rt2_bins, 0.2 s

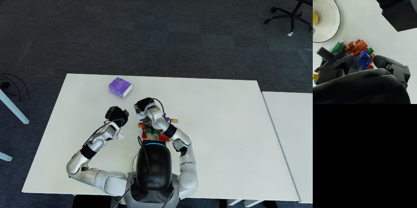R 349 61 197, -13 13 -98, 71 70 0, 36, tips -15 62 130, -16 106 127, -50 43 60. L 317 195 222, 46 45 -76, 70 -72 0, 53, tips 11 50 126, 12 113 133, 45 40 55. Camera -152 3 1053, 56 -1 -83, 2 -100 3

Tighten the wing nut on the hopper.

0 127 127 132 129 130 129 140 128 128 128 128 128 128 128 128 128 128 128 128 128 128 128 96 128 128 128 128 128 128 128 128 128
